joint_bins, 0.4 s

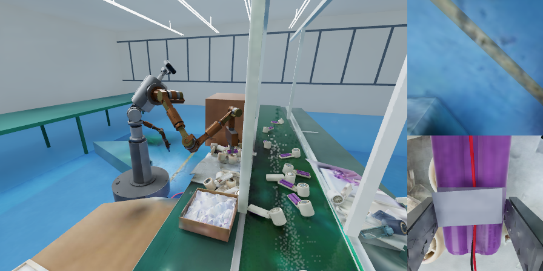R joints 125 -38 -44 -100 53 123 14, 575 -700 106, 7 1 -100, -29 -96 -3, 36. L joints 72 97 -94 -82 8 46 -17, 383 466 -339, 22 0 -98, 3 -100 0, 84. Base. Head -52 62. Camera -53 -1624 614, 39 86 -34, 91 -41 0

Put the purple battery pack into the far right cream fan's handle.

175 141 92 180 108 108 143 0 128 128 128 128 128 128 128 255 128 128 128 128 128
